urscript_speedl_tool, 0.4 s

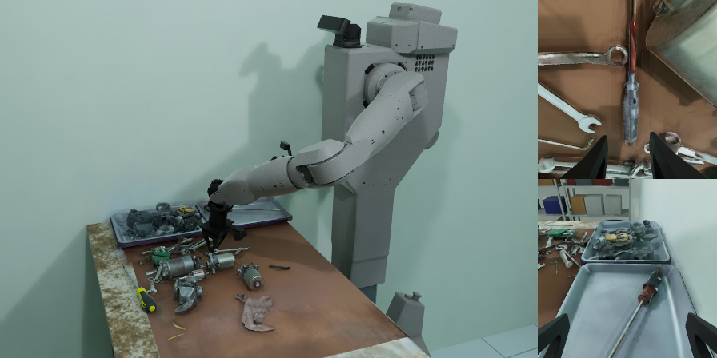R 1 706 1998, -91 21 -36, -36 0 93, 89. L -182 827 1612, -16 98 9, -47 1 -88, 32. Camera 868, 0 34 94, 100 0 0

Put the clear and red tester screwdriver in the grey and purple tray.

speedl(in_tool([0.000, 0.000, 0.000, 0.00, 0.00, 0.00]), a=5) # right
rq_move(3) # right
speedl(in_tool([0.009, 0.009, 0.025, -0.01, 0.00, 0.00]), a=5) # left
rq_move(161) # left
